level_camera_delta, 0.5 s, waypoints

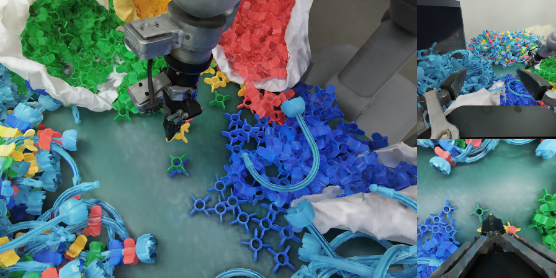R -82 453 234, -26 94 -22, -65 0 76, 2. L 417 154 102, -87 26 -41, -43 -2 90, 88. Camera 541, -1 89 45, 100 2 0

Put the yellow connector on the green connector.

R496512458500500500498
